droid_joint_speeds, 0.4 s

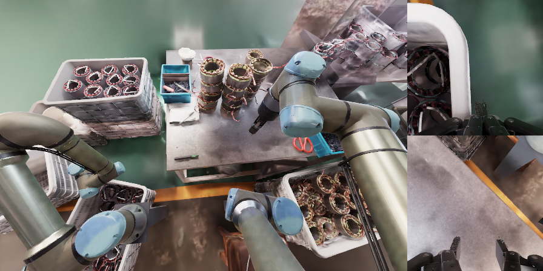R joints 75 -114 122 -99 -90 -60, 341 -266 984, 0 -1 -100, -71 70 -1, 48. L joints 120 -24 129 -196 -90 136, 266 619 441, 1 1 -100, 96 -26 1, 0. Camera 73 7 1496, 42 -8 -90, -7 -100 5

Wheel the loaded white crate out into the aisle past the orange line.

[0.00, 0.00, 0.00, 0.00, 0.00, 0.00, 0.45, 0.03, 0.01, 0.01, -0.03, 0.00, 0.01, 1.00]
